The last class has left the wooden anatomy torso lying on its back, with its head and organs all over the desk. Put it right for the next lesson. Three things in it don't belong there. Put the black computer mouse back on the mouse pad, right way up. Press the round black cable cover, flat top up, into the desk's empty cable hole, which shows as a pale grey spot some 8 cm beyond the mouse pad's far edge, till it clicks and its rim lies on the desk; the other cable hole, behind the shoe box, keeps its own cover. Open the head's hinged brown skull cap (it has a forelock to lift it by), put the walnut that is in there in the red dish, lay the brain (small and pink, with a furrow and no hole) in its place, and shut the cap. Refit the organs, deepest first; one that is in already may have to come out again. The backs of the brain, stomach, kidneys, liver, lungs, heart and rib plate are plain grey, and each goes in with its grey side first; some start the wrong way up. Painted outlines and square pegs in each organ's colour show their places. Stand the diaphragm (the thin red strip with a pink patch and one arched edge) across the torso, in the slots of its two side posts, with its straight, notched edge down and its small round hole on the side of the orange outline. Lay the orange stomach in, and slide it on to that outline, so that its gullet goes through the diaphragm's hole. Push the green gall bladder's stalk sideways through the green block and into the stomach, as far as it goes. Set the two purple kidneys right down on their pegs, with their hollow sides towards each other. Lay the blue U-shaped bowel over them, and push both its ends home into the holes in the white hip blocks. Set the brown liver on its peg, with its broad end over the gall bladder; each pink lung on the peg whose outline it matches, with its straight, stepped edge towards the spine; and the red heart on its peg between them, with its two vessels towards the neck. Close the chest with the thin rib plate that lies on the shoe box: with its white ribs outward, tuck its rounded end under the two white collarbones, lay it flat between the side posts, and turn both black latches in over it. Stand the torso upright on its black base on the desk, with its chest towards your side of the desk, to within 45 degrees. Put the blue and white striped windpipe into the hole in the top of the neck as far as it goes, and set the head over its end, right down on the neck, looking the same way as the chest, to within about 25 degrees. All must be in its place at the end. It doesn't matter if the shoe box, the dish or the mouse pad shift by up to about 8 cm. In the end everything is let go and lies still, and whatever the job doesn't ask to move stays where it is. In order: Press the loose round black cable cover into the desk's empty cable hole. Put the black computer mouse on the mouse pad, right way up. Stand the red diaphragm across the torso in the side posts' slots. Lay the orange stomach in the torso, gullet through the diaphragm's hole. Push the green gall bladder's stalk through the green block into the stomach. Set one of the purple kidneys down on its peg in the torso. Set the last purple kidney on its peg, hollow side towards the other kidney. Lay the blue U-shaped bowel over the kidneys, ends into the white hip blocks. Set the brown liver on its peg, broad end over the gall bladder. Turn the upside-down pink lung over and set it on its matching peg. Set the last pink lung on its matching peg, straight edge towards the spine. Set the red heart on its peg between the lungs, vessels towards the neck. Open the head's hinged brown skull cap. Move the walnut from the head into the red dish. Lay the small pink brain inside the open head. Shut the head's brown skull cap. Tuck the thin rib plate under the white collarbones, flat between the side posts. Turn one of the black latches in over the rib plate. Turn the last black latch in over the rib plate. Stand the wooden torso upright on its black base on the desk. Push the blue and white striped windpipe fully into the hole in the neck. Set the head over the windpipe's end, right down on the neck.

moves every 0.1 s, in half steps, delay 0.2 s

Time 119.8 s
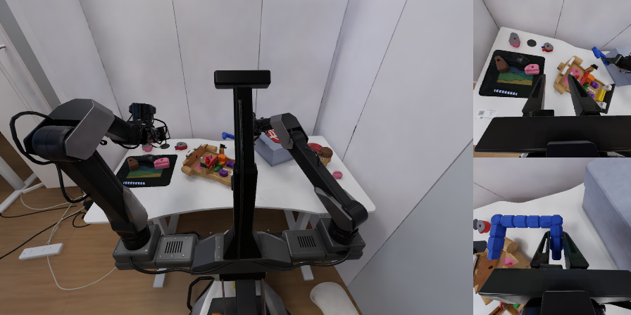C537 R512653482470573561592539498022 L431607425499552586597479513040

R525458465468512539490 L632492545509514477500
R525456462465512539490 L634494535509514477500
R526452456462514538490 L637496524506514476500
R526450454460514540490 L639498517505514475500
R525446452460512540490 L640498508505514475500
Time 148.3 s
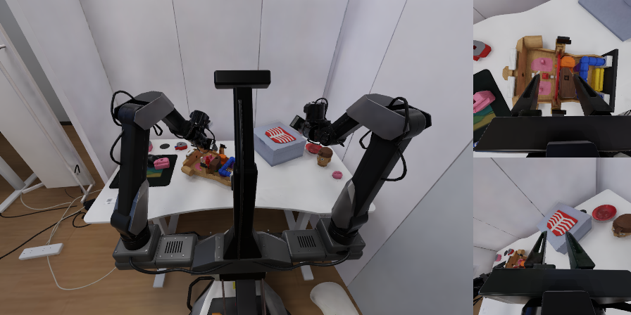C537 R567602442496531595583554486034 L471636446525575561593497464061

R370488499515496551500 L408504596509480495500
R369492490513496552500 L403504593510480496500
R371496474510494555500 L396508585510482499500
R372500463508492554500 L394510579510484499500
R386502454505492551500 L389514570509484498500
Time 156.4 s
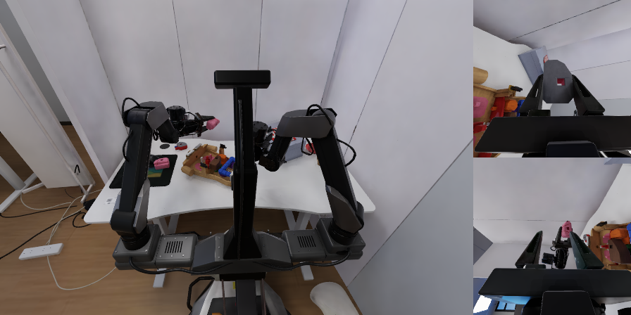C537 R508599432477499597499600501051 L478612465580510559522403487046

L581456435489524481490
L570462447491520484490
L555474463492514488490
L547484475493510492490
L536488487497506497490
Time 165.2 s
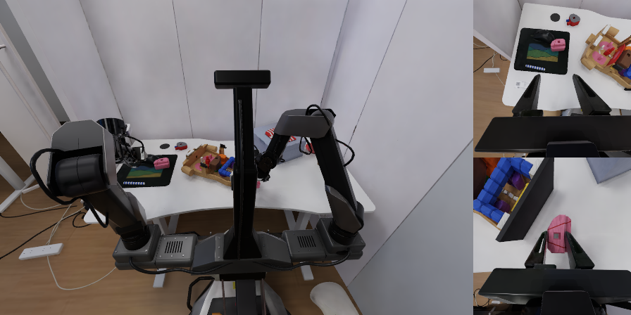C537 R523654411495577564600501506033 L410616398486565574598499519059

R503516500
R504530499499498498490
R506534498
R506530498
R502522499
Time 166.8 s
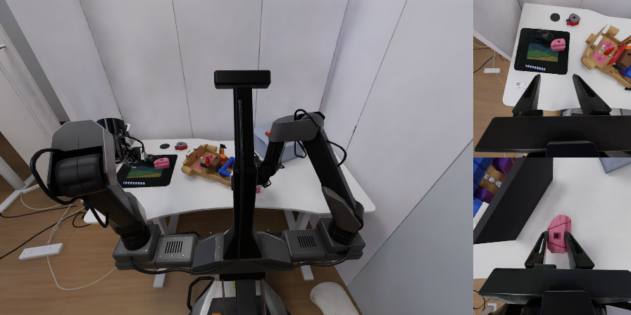C537 R524662411496577564600500506034 L410616398486565574598500519059

hold
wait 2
R500478500
R501458502
R497442503
R494440502
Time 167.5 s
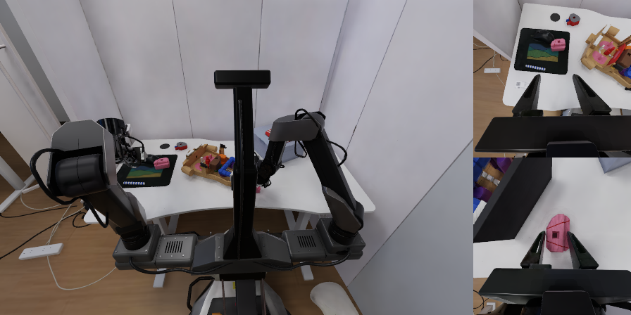C537 R525661411497577563600499507041 L410616398486565574598500519059

R494464500
R494484500
hold
hold
hold
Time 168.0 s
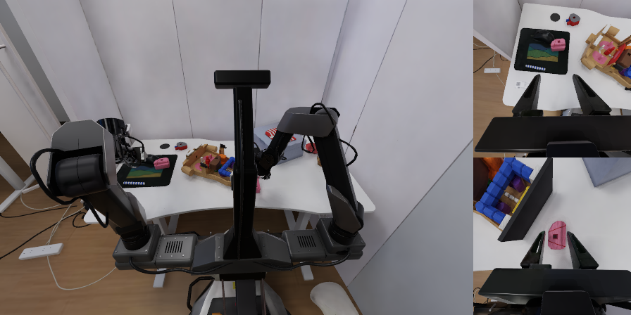C537 R524652412495577564600500507041 L410616398486565574598500519059

hold
hold
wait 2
R528488499500498497500 L533512511487504482490
R556474497500494494500 L568524520474510464490
R588456503 L598522537465520456495
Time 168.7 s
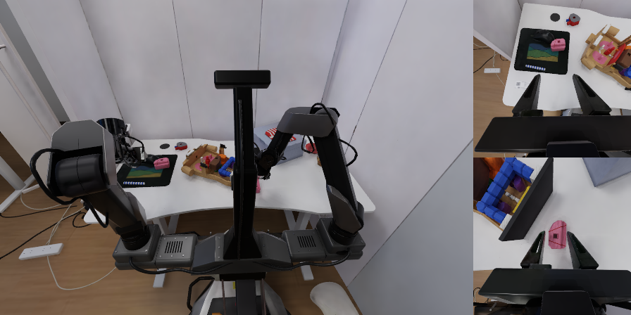C537 R524652411496577564600500507041 L411617398487567573598498520057

R601448510 L612520543458524457500
R613448511 L623520541453524464500
R616450508503508503500 L628520537448522471500
R619454503505510503500 L633520528447520482500
R618456498508510503500 L633522525448516489500
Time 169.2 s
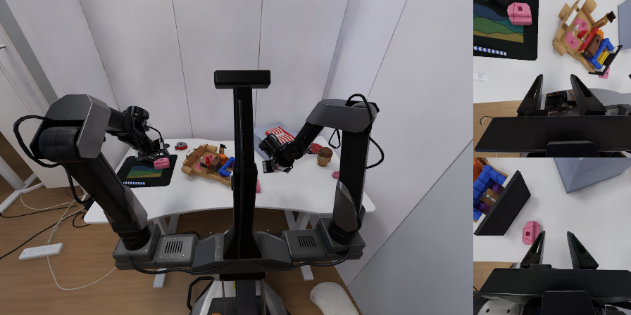C537 R546642412496577564599497510041 L434621404520586548594470515050

R618458490508512503500 L636524517452516500500
R617458485510514502500 L635528512457516508500
R618458480513516502500 L639534504466516516500
R617458475514516501500 L638538500473514521500
R604456476514516498500 L637544492483516523500
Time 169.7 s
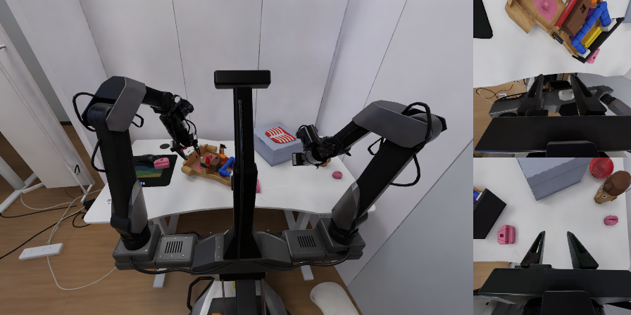C537 R573631411499573569600499502041 L463624408525596511594473520050

R591454479516516497500 L635550491491516526500
R569458488511510498500 L633556488504514529500
R556462494507508499500 L634560489514514528500
R538466507504506502500 L633564488524516522500
R526472512502506506500 L629568493530514516500
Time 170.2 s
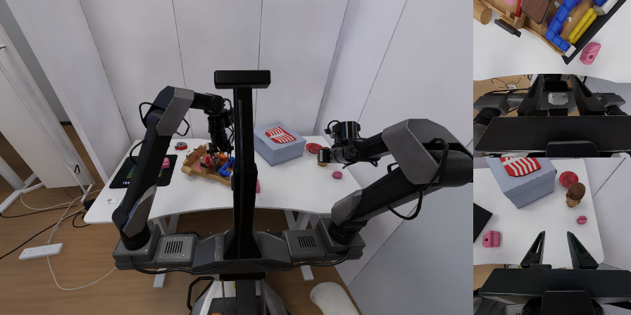C537 R594621407505566575600498495041 L492632408504600505599495515050

R515484508 L614566497532512509500
R508494503 L602562501532510504500
L574552502524506500500
L555546502519504497500
L531538505513502497500
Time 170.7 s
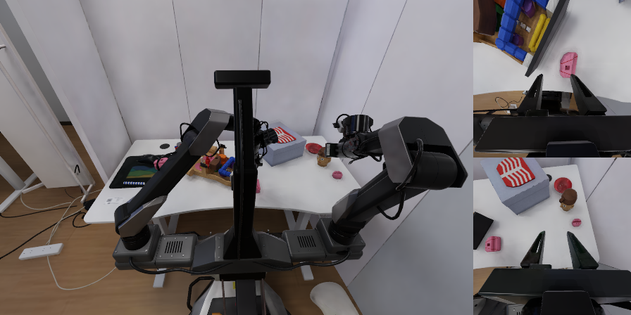C537 R598616408506565576600501491041 L517644410495595532600502508050

L517532504506502498500
L507526499
L504520499
L500518497
L502514499
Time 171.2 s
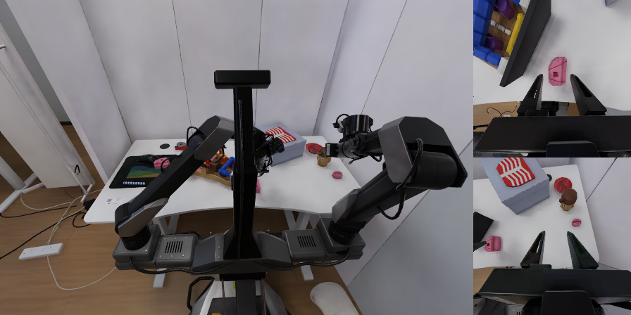C537 R598616408506565576600501492041 L523651412499592539600499506050

L502508499
L502504499
hold
hold
hold
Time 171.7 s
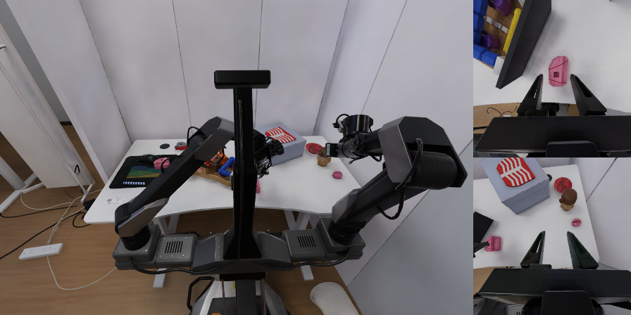C537 R598616408506565576600501492041 L523653411498592539600499506050

hold
L502518499
L500534497
L499538496
L497534497
L499524498
L499518498
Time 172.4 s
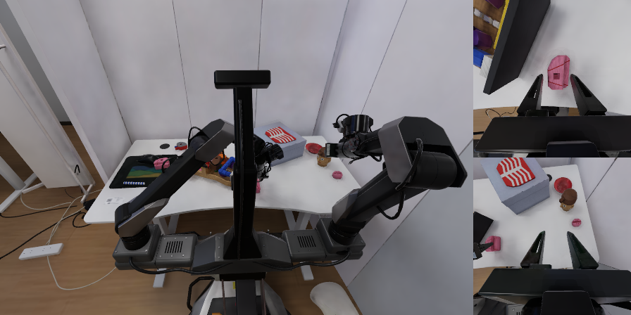C537 R598616408506565576600501492041 L524659411499592539600499506050

L497514500
L498510501
L498506501
L498504501
L498502501500500500471
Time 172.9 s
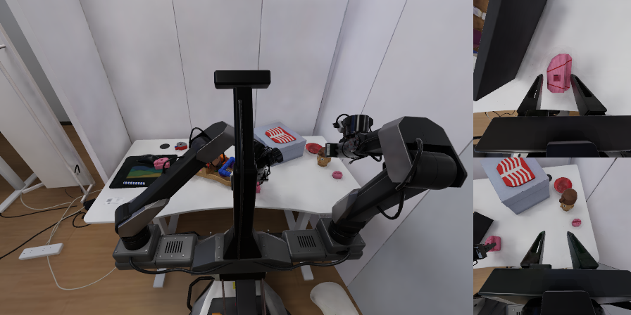C537 R598616408506565576600501492041 L524662411498592539600499506050

L498500501500500500471
L498500501500500500484
L500500503500500500489
L498500501500500500489
L498500501500500500489
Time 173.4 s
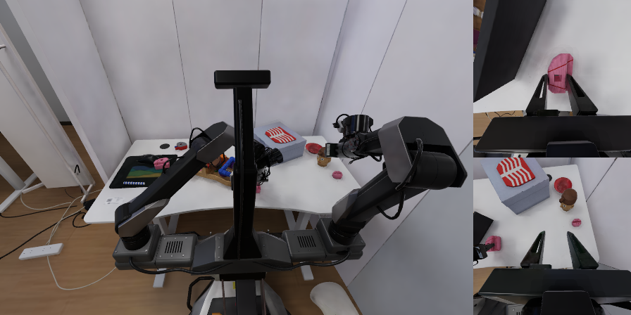C537 R598616408506565576600501492041 L524662411498592539600499505033

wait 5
L500474500
L498450501
L498426504500494500490
L499408508502490499490
L483400517500476494490
L470400523501464489490
L452414534497456484490
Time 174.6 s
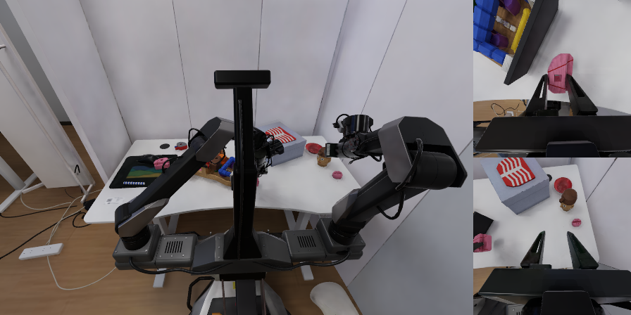C537 R598616408506565576600501492041 L520650411493593537599503511033

L445426537493452480490
L429440546491448481490
L421450553492444478490
L409462560494444481490
L400466565498446486490
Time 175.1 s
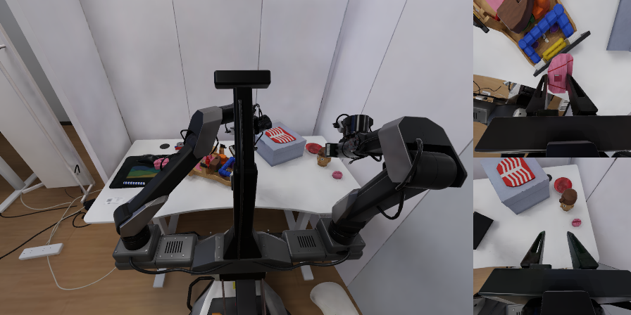C537 R598616408506565576600501492041 L507633418492596527587493549033

L394476564502450493490
L391486563504454499490
L388500555508460506490
L387510550510464515490
L396528530506472519490
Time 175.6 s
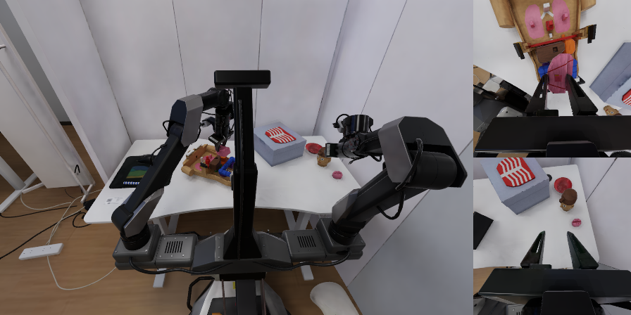C537 R598616408506565576600501492041 L483629433488597523558488580033

L408542519501480520490
L435548501496488517490
L458546494493494514490
L478536490495498510490
L488530492495498507490
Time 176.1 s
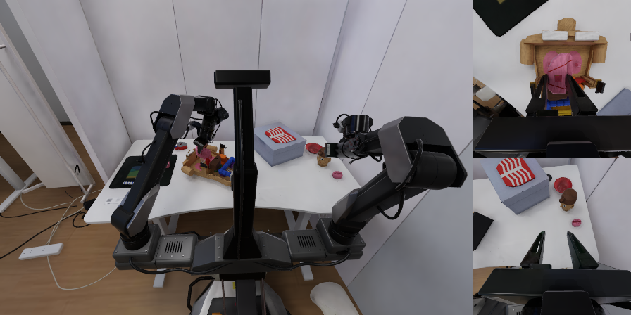C537 R598616408506565576600501492041 L462639439469593521544494589033

L493526492
L495522494497500503490
L498518494
L500514500
L500512500
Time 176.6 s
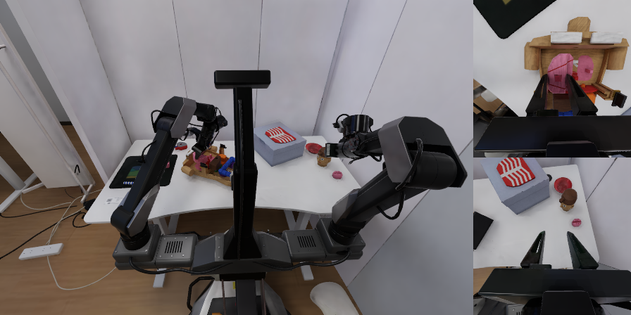C537 R598616408506565576600501492041 L459645437465592518544499590033

L500510500
L502504499
hold
hold
hold
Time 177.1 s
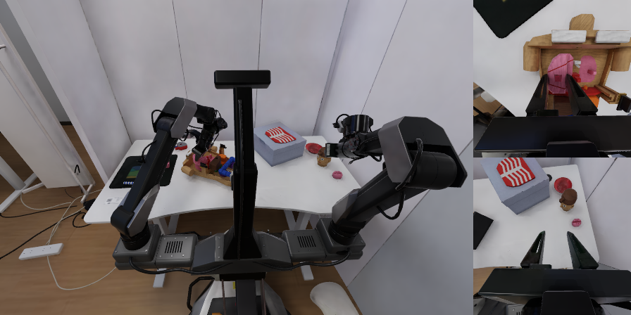C537 R598616408506565576600501492041 L459648437465592517544500590033

L504502502
L506504500
L506506500
L504506502500502497490
L504504502
L504500499
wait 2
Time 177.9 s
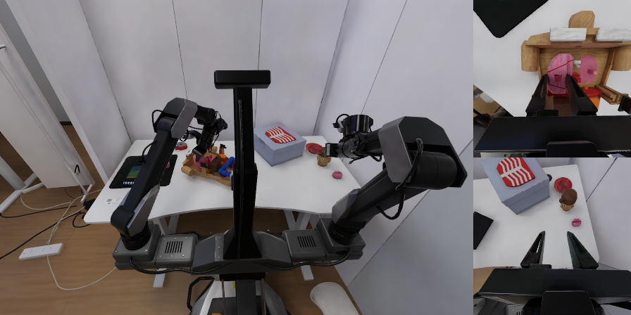C537 R598616408506565576600501492041 L459649437465592518544499590033

L503502500
L504504499500498500490
L503506497
L503508500
L503508500
L502508499
L502512499
L502514499
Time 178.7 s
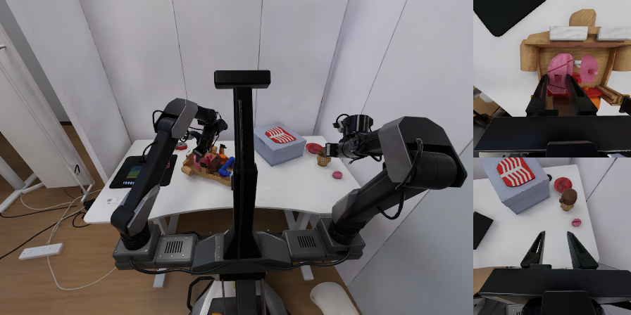C537 R598616408506565576600501492041 L459650438465592518544499590033

L502512499
L500514500
L500516500
L502512499
L502512499
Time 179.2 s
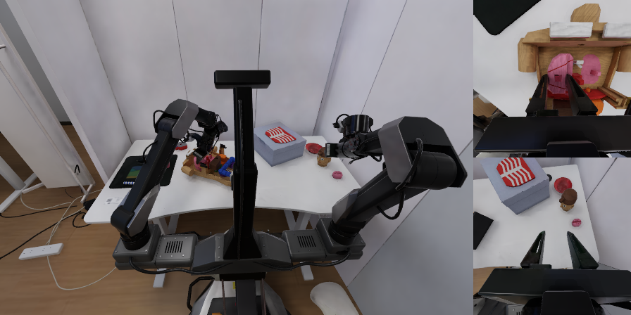C537 R598616408506565576600501492040 L459653437465592518544499590033

L502514499
L502514499
L502508499
L500504500
hold
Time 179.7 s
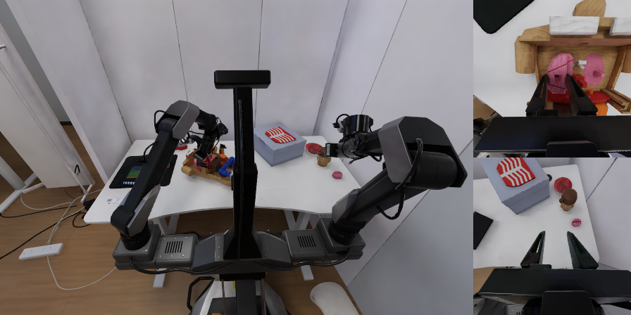C537 R598616408506565576600501492040 L459655437465592518544499590033

hold
L502502499500500500514
L502502499500500500508
hold
hold
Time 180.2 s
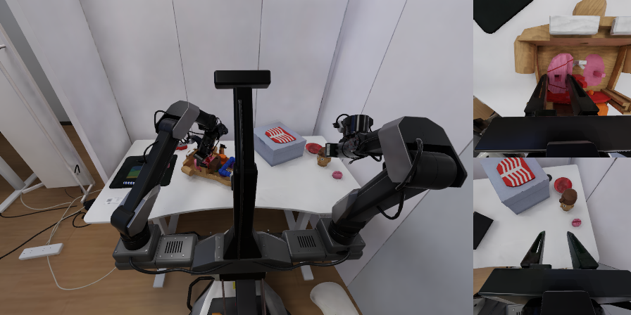C537 R598616408506565576600501492040 L459655437465592518544499590039

hold
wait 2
L500474500
L500450500
L498432504
L497424505502502499500
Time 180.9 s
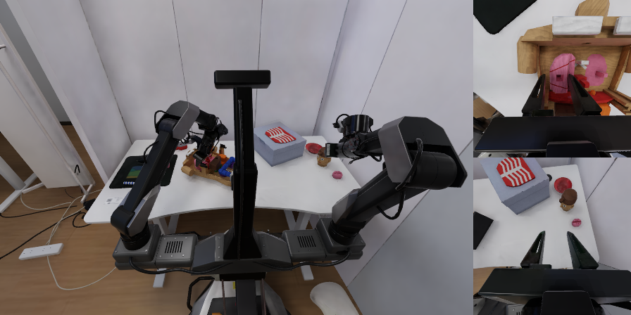C537 R598616408506565576600501492040 L459654437464592516544501590041

L466428506489512499540
L434434507479522497540
L397448516475528490533
L381458522476534484514
L369476529489540481505
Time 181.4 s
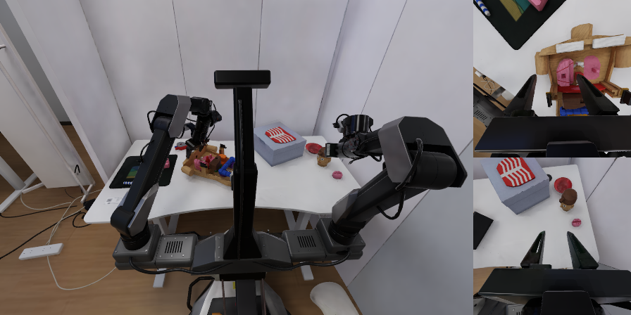C537 R598616408506565576600501492040 L452639436468594509558512581078

L367490536496544477500
L364508533506542482500
L364522533515538487500
L385538520516530494500
L403544513516520500500
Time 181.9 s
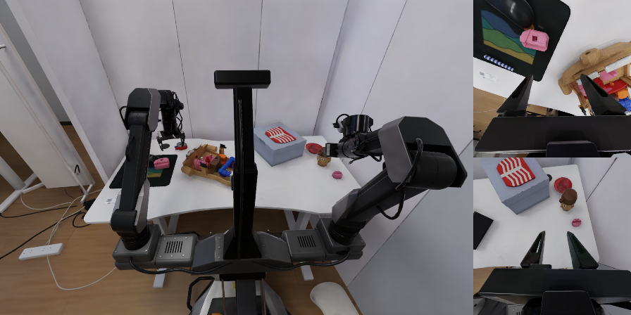C537 R598616408506565576600501492040 L424638445489599512589505545087

L437544504511512501500
L460542497508506501500
L479536494506504500500
L489530494
L495520497
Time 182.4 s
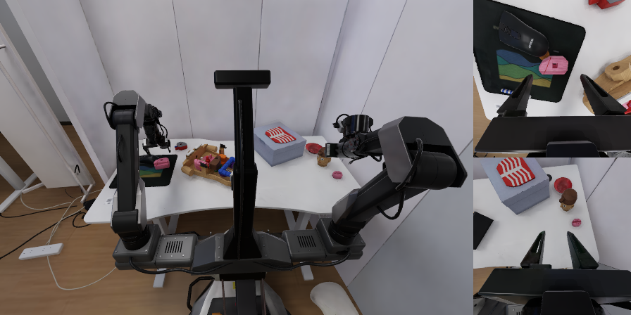C537 R598616408506565576600501492040 L408649448493597524595499530087

L496516498
L497512500
L496512498
L497508500
L499504498
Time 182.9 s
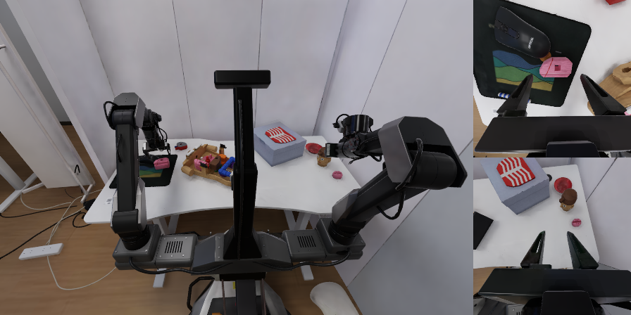C537 R598616408506565576600501492040 L407653448493596526595499530087

hold
hold
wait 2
L498516501
L500532500
L500538497
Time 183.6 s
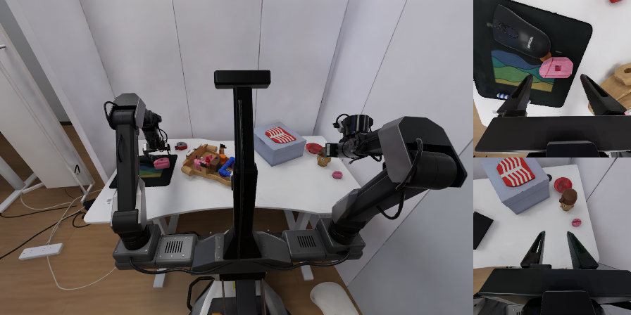C537 R598616408506565576600501492040 L407654448493596526595499530087

L500534494
L502524499
L502518499
L502514499
L502512499
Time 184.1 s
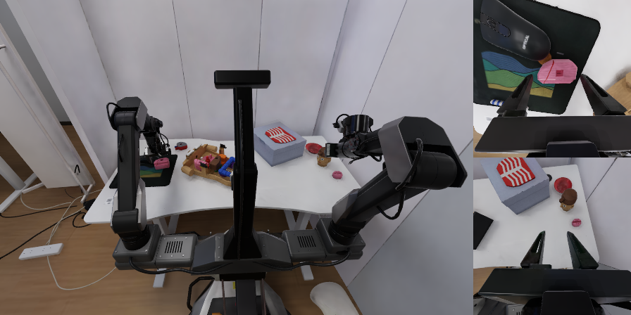C537 R598616408506565576600501492040 L407661448493596526595499530087

L502508499
L502504499
L500502500500502500472
L500502500500502500472
L502502499500500500485
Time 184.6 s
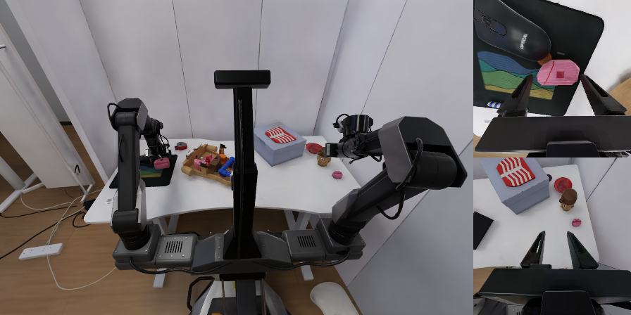C537 R598616408506565576600501492040 L407663448493596526595499530081

L502500499500500500489
L502500499500500500489
L500500500500500500489
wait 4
L500476500
L500450500497502500490
L511426512498504501490
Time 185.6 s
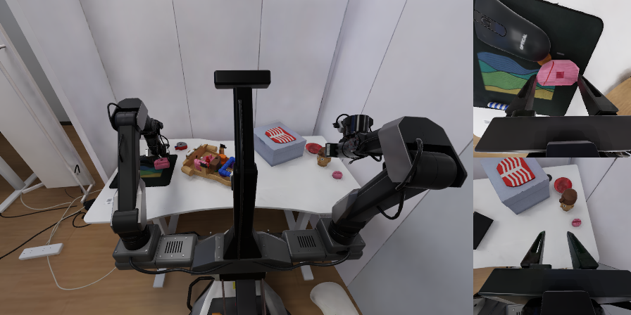C537 R598616408506565576600501492040 L407663447493596525596499529072

L520408535507504505490
L551404543507514505490
L578406544504522505490
L601414540504530505490
L613426532505534503490
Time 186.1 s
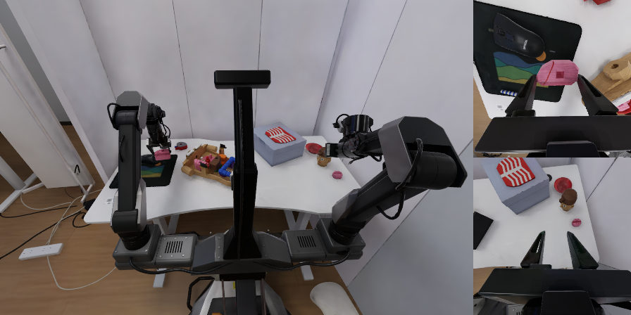C537 R598616408506565576600501492040 L412647450493597522597502525072

L619442518503540500490
L621452511502544499490
L626470504502548496490
L632484499502552496490
L626510496500548494490
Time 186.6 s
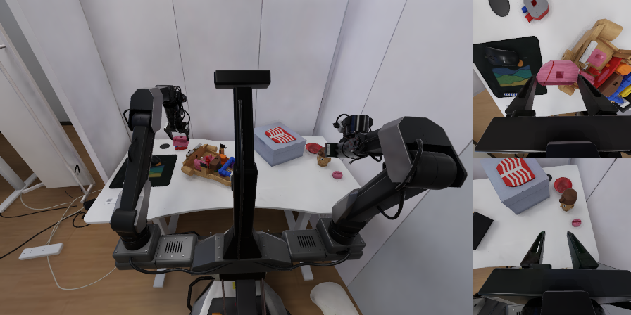C537 R598616408506565576600501492040 L438631454499597525600503494072

L620530501500546494490
L589548505499534496490
L565558507500522497490
L536554508502512499490
L521548506499506498490
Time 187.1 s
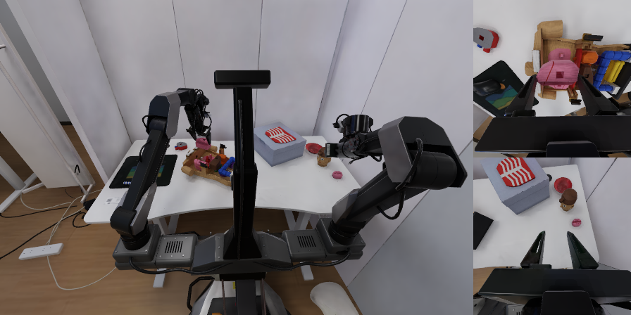C537 R598616408506565576600501492040 L463636455511597523591500459072

L512534505
L508526506
L505520503
L504514502
L504510502
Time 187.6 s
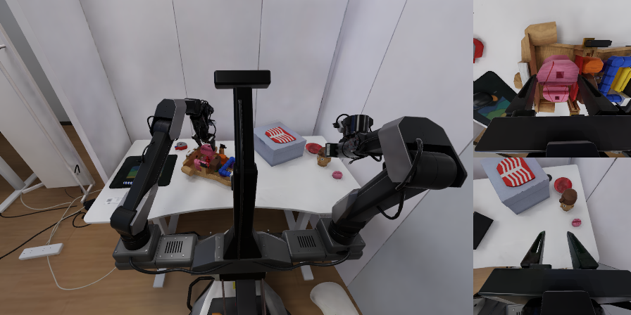C537 R598616408506565576600501492040 L467646456512597522590499456072

L504506502
L504500502
L504498502
L504496502
L504496502
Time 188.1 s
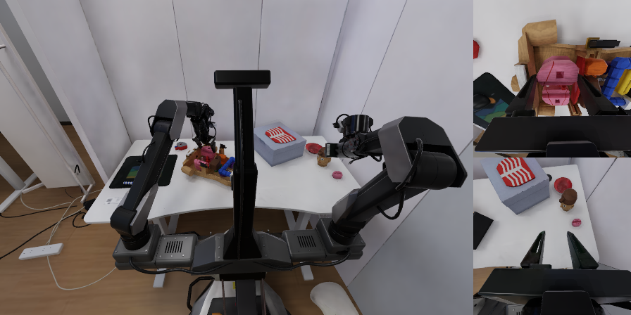C537 R598616408506565576600501492040 L467649456512597522590499456072

L504496502
L504496502
L503496500
hold
hold
hold
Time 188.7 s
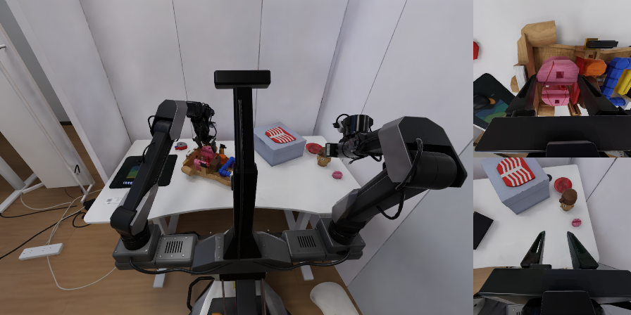C537 R598616408506565576600501492040 L467649456512597522590499456072

hold
hold
L500502500
L501504502
L503504503
L503506503
L501506502
L501504502
hold
L500504500
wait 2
L498504501
L498506501
L498508501
L497508500
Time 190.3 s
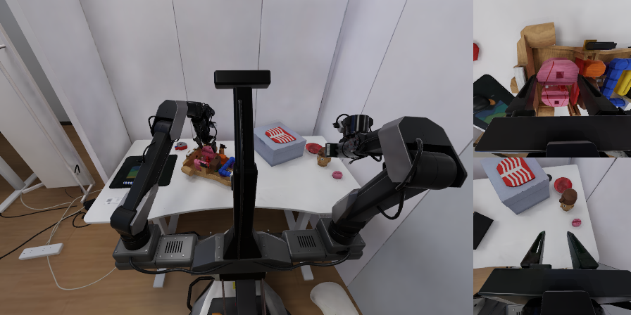C537 R598616408506565576600501492040 L468649457513597523589499455072

L496508498
L496508498
L497508500
L497508500
L497512500
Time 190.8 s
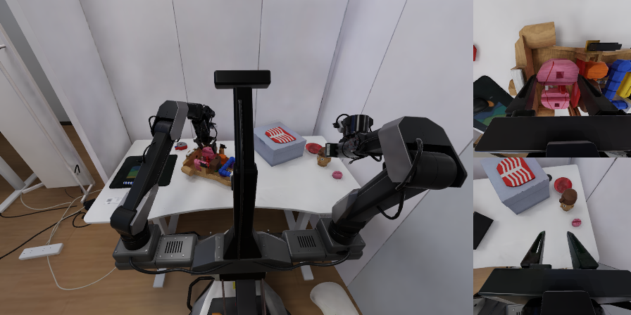C537 R598616408506565576600501492040 L468651457513597523589499455072

L497516500
L497514500
L497516500
L497516500
L498512501
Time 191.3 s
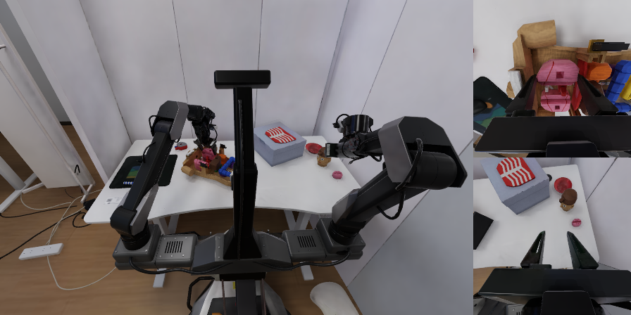C537 R598616408506565576600501492040 L468653457512597523590499455072

L500514500
L500516500
L498514501
L497508500
L497504500
